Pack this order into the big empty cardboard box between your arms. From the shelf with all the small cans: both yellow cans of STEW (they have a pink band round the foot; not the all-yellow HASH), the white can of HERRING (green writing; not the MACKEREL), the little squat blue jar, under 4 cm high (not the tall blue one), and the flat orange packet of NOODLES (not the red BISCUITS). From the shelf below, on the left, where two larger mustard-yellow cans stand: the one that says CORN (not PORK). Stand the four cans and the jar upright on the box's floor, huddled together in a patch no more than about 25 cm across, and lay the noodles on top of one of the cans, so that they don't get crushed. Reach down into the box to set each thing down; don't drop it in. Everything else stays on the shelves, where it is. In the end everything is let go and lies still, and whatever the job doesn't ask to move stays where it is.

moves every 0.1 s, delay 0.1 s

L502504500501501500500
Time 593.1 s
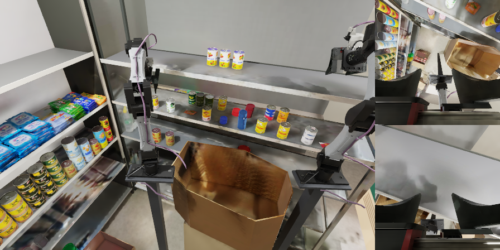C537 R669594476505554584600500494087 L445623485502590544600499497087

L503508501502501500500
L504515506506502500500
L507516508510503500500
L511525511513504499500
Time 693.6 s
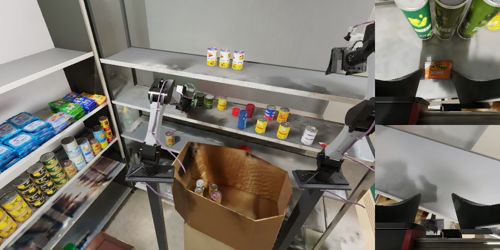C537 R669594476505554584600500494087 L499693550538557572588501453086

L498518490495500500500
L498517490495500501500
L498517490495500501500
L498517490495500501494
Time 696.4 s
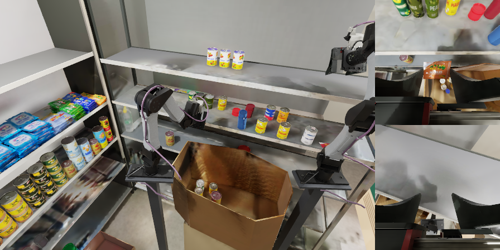C537 R669594476505554584600500494087 L514686499534546582592500462074

L535542459499484496500
L535541462500483495500
L538541463501484494500
L541540465502484492500
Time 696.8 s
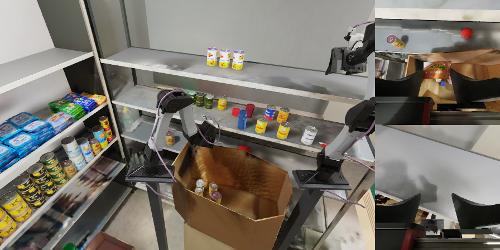C537 R669594476505554584600500494087 L524708481523554581595505470074

L539543464502485493500
L539544465502485492500
L543544466503486490500
L545545469504487487500
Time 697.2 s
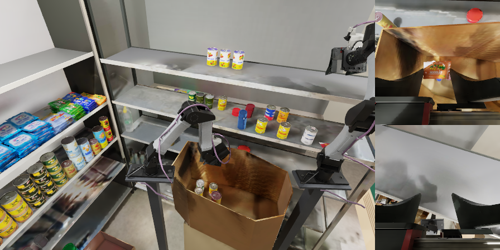C537 R669594476505554584600500494087 L533730466511558581597511479074

L545548471504488486500
L539553476503489487500
L536557479503491488500
L531556485503493489500
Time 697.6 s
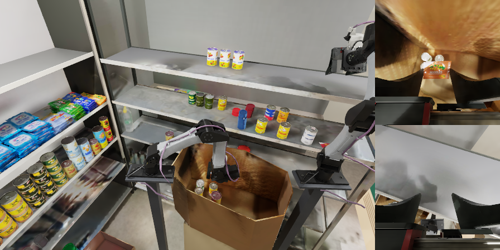C537 R669594476505554584600500494087 L541753456504558581599509488074

L527555488503495490500
L523545492503496491500
L521536494503498492500
L520525496504499493500
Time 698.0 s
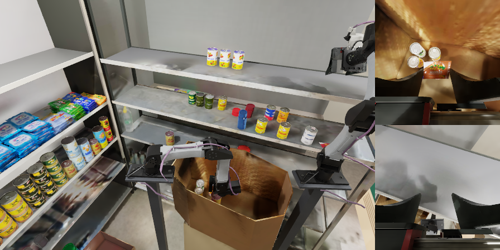C537 R669594476505554584600500494087 L544775453502558581600505494074

L519519497504500495500
L519513497504500496500
L518509497503501496500
L512505498503500497500
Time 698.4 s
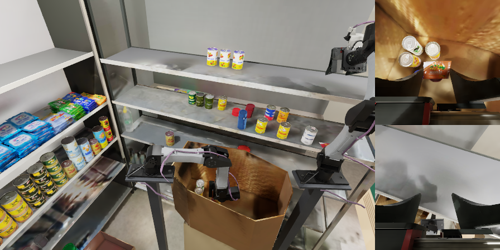C537 R669594476505554584600500494087 L545786453502558581600503495074

L505504500503500499500
L508499500503500498500
L511495500503501497500
L511494499503501497500
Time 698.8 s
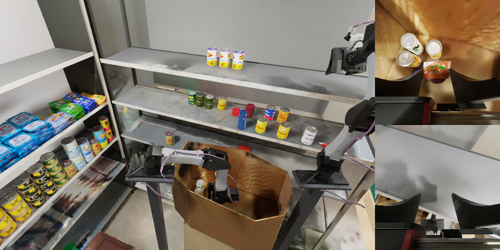C537 R669594476505554584600500494087 L544789453501557582600504495074

L510494499502501498500
L510494499502501498500
L510494499502501498500
L511494499502501498500
L511494499502501498500
L510494499502501498500
L510494499502501498500
L510494499502501498500
L510494499
L510494499
L510494499
L509494499
L508495499
L506496500
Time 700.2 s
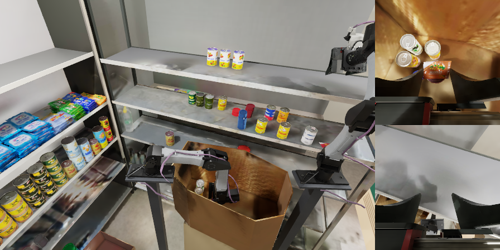C537 R669594476505554584600500494087 L545789453502556583600503495073

L505496500
L504497500
L504497500
L504497500
L504497500
L504497500
L504497500
L504497500
L505496500500500499514
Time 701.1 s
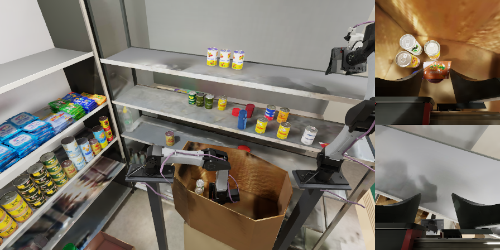C537 R669594476505554584600500494087 L545788453502556583600503495073

L507494500500500499514
L506494500500500499510
L506494500
L514482504500499498500
